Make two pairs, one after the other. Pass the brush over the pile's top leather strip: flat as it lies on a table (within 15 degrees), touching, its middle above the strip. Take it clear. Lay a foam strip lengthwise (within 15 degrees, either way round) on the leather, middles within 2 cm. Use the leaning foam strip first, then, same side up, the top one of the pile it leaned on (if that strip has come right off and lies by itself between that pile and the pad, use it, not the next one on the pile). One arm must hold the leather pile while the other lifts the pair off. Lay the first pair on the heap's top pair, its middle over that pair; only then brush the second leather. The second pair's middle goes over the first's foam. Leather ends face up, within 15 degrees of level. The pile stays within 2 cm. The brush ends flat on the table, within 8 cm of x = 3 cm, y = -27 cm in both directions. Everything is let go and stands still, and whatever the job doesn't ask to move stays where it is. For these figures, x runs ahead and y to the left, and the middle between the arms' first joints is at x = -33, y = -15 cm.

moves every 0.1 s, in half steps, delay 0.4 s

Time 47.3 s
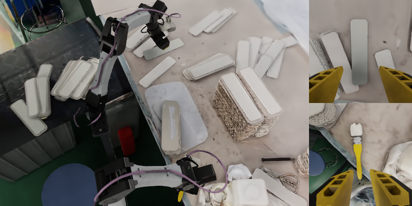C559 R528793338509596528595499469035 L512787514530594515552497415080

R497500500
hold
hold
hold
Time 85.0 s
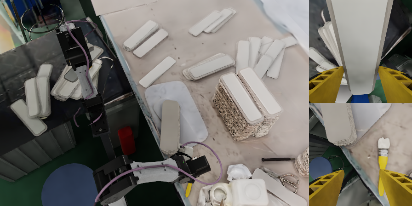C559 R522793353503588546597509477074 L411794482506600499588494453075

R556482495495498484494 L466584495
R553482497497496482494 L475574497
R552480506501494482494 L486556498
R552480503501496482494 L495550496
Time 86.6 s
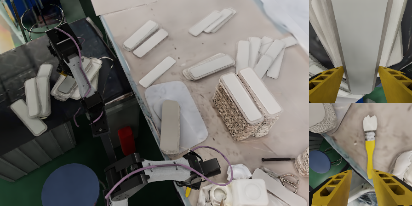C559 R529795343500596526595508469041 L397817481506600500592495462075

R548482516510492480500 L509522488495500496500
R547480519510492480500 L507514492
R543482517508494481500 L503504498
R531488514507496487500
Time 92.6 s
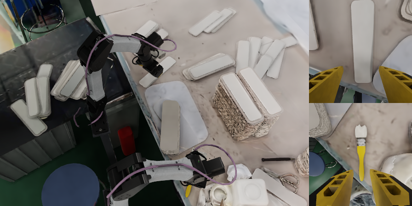C559 R535793344507596529596502472035 L501794474521596519576496435079

L518480524511496494500
L517480522511496494500
L517480522511498494500
L516482521509498496500
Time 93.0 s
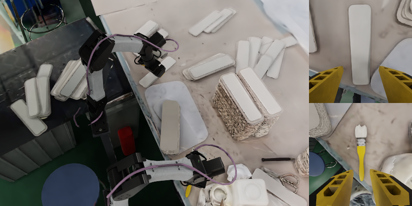C559 R535793344507596529596502472035 L504794474521596519576496435079

L513486513508498497500
L506494508
hold
hold
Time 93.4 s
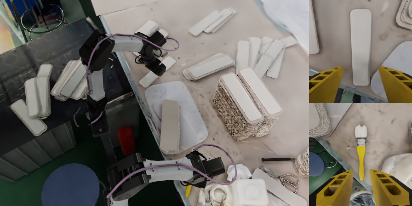C559 R535793344507596529596502472035 L505793476522595522576497436079

hold
hold
R501510502 L502510503495502504500
R501520504 L506520508492502506500
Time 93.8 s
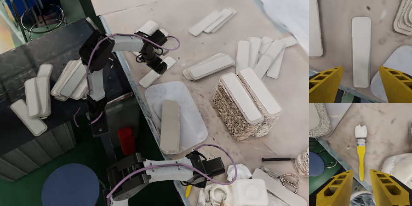C559 R535793344507596529596502472035 L506791477523594524577498436079

R500536507500504500500 L511532514486502511500
R504546509 L511538512482504516500
R507540510 L506530505483504513500
R508536511 L496528498486504511495
R511530512 L491524494486504508495
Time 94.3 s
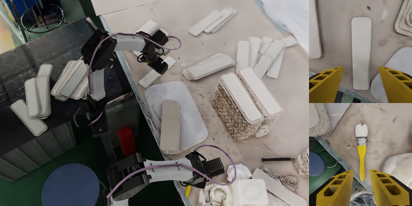C559 R535795343506596528596502471035 L507793479522595523577498436079

R510530510 L494524495488504507500
R506528508 L495522496489504506500
R505522506 L495516494491504504500
R505520506 L494514492492504503500
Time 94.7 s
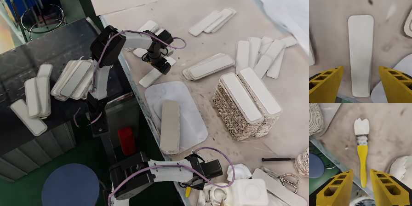C559 R534800344506596528595503469035 L510798481516597518577500436076

R505520506 L495514494494502502500
R502524506 L495518494494502502500
R502520506 L495516494494502499500
R502516506 L495514494494502499500
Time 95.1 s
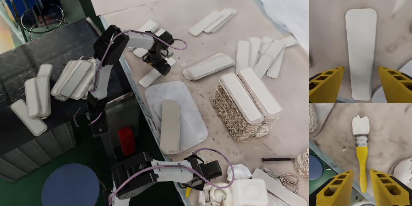C559 R535803344507596529595502469035 L510802481513598516577500436074

R504514505 L494512492
R502512506 L491512492494502502500
R501512504 L490514490494502502500
R501512504 L489514488494502502500
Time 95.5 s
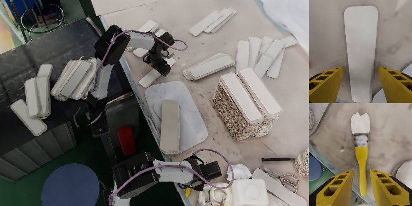C559 R535805344507596529595502469035 L510803482513598515577500436074

R499510506 L489512488494502502500
R498510504 L490512490494502502500
R500508503 L491508492494502502500
R500504500 L494506495
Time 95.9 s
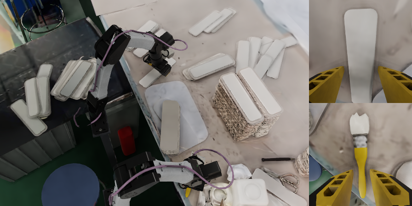C559 R535806344508595529595501469035 L511803482513598516577500436074

L495504494
L496502495
L496502495
hold
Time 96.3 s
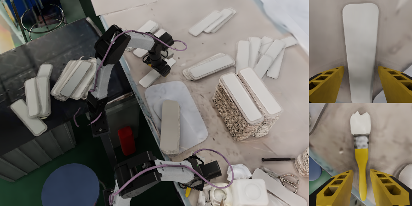C559 R535807345507596528595502470035 L510804481514598514576499435074

hold
hold
hold
hold
